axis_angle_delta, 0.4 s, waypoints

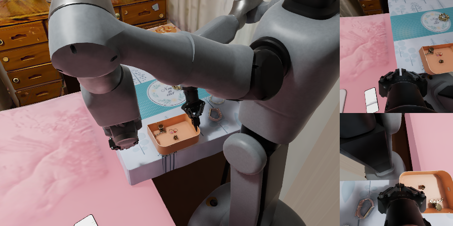R 231 55 61, -40 17 -90, 37 93 1, 2. L 335 334 113, 38 -22 -90, -49 -87 0, 8. Camera -206 677 904, 48 -52 -71, -73 -68 0

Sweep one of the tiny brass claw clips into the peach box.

right position: 2.7 -1.1 -3.1; rotation: -0.80 -0.45 -0.38 0.8; gripper: 0.0
left position: 0.0 0.0 0.0; rotation: -0.01 -0.93 0.37 0.1; gripper: 0.8
